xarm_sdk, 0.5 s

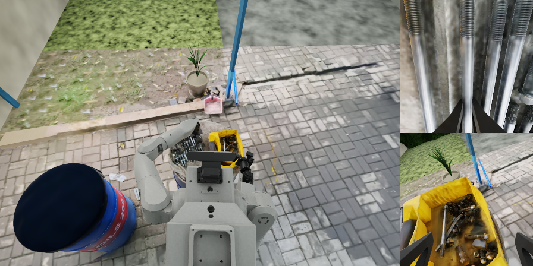R 439 -255 154, 93 0 -36, -11 -95 -28, 89. L 649 85 8, 0 1 -100, -39 92 1, 9. Camera -154 37 1460, 50 1 -86, 2 -100 1
right.set_servo_cartesian([439.1, -254.9, 154.2, -142.5, -62.6, -41.1])
right.set_gripper_position(839)
left.set_servo_cartesian([649.4, 85.1, 8.3, 179.7, 0.0, -157.2])
left.set_gripper_position(89)

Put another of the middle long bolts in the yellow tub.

left.set_servo_cartesian([654.8, 87.0, 44.9, 180.2, 0.0, -157.1])
left.set_gripper_position(0)
